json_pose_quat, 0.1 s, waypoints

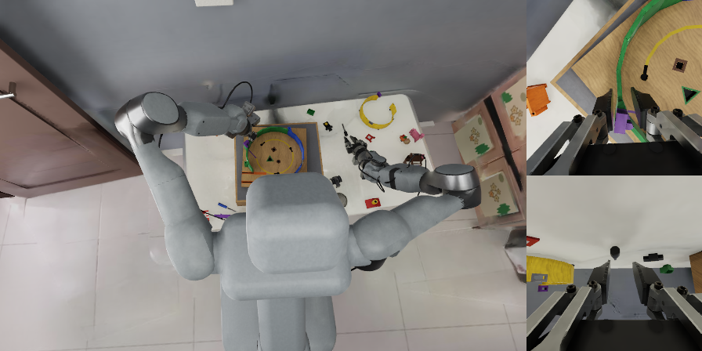R 540 -387 37, 81 14 -57, -15 99 3, 30. L 509 77 153, 19 -17 -97, -64 -76 1, 22. Camera -43 50 1316, 31 -1 -95, -5 -100 0
{"right": {"position": [0.540, -0.387, 0.037], "rotation": [0.460, -0.058, 0.885, 0.049], "gripper": 0.030}, "left": {"position": [0.509, 0.077, 0.153], "rotation": [0.049, 0.932, -0.340, 0.120], "gripper": 0.022}}

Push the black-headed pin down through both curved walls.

{"right": {"position": [0.541, -0.390, 0.033], "rotation": [0.460, -0.056, 0.885, 0.048], "gripper": 0.031}, "left": {"rotation": [0.050, 0.931, -0.341, 0.119], "gripper": 0.023}}
